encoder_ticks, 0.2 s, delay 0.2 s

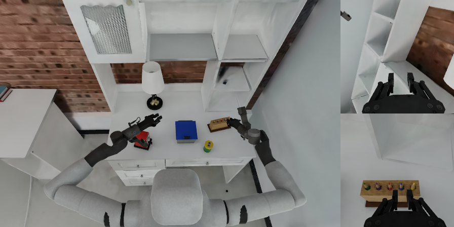R joints 54 76 -62 -89 80 26 3, 578 -398 136, 80 20 -56, 24 -97 -1, 17. L joints -74 70 78 -115 77 -8 4, 496 70 311, 61 -79 -9, 72 60 -34, 25. Camera -96 25 1195, 57 -2 -82, -2 -100 1
2662,2911,1343,1033,2963,2348,2077,17,1205,2840,2936,740,2921,1962,2096,25

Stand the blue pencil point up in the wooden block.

2678,2944,1359,998,2980,2373,2075,17,1205,2840,2936,740,2921,1962,2096,26
